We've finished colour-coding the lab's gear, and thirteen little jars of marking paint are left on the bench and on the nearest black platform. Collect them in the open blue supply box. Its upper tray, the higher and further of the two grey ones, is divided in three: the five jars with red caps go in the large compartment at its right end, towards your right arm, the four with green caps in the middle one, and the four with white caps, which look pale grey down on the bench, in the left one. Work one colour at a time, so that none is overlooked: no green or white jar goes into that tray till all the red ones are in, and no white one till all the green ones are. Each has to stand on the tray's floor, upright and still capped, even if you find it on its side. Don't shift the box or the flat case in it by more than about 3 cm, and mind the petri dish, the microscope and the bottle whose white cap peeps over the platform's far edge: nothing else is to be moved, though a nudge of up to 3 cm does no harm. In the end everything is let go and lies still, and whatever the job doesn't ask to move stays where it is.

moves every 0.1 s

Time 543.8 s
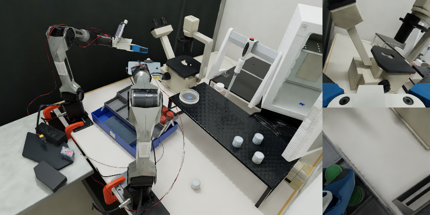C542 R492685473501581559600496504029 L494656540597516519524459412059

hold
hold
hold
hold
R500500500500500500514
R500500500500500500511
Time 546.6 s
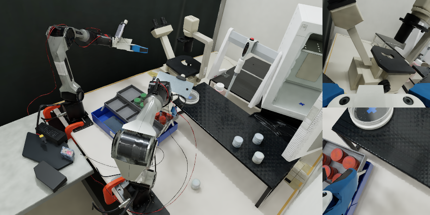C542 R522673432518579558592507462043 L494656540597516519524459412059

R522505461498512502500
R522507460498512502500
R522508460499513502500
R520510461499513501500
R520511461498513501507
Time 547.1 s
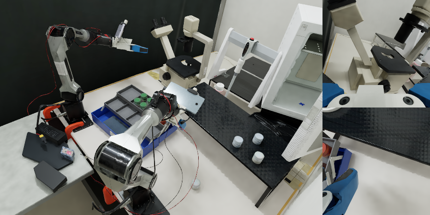C542 R532676416528580553583507445046 L494656540597516519524459412059

R520511461498513501507
R520511461498513500500
R518512461498514500500
R518512460498514500500
R519512461498514500500
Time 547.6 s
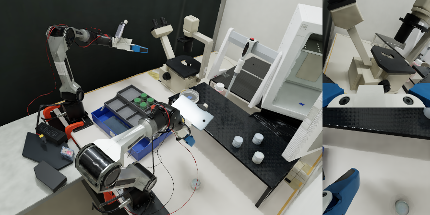C542 R542681400538581544571505429050 L494656540597516519524459412059

R518512461498514499507
R517512463498514499507
R518510464499515498500
R519510464499515498500
R519510464499515498500
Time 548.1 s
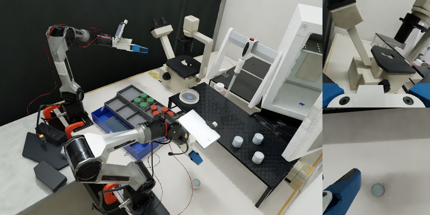C542 R548686385547582532555501417057 L494656540597516519524459412059

R518511464499514498500
R517512464499514497500
R515512466499513497500
R513511470499512497500
R509506481499508498500
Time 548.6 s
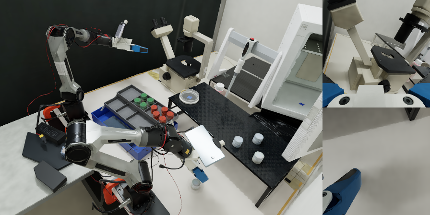C542 R555692370555582519536498407057 L494656540597516519524459412059

R504509489499505501500
R501512492499504503500
R499514491499504504500
R498515493499502505500
R497513495499501505500
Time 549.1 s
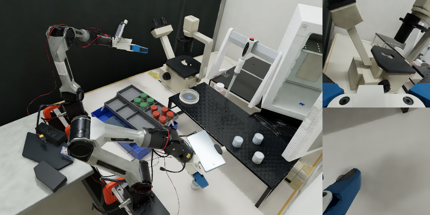C542 R555696367553583516532497405057 L494656540597516519524459412059

R497511498499500505500
R496510500500501505500
R496510500500501505500
R497508500500501504500
R497507500500500503500
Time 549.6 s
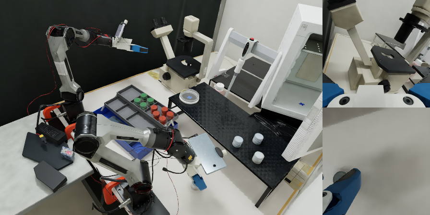C542 R554700366548586515532498405057 L494656540597516519524459412059

R497506500500500503500
R498504500
R498503500
R499502500
hold
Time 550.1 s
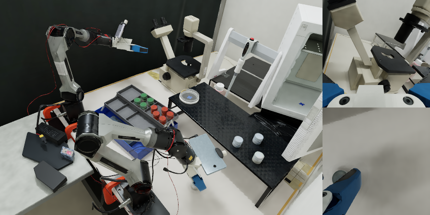C542 R554700366547587514533498405057 L494656540597516519524459412059

hold
hold
hold
hold
hold
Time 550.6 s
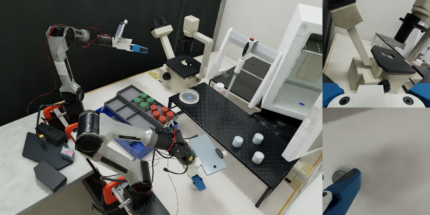C542 R554701366546587515532499405057 L494656540597516519524459412059

R497507499499501503500
R493514499499500507500
R492515499499500508500
R493513499499500506500
R496507499499500504460
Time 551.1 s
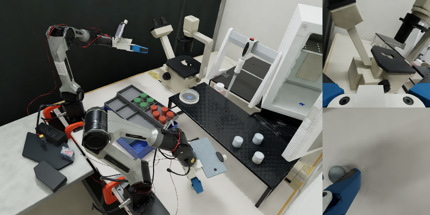C542 R552705366539591513532500405050 L494656540597516519524459412059

R498503500499500502460
R499501500500500501460
R499500500500500500471
R499500500500500500471
R499500500500500500471
R503493501500500497490
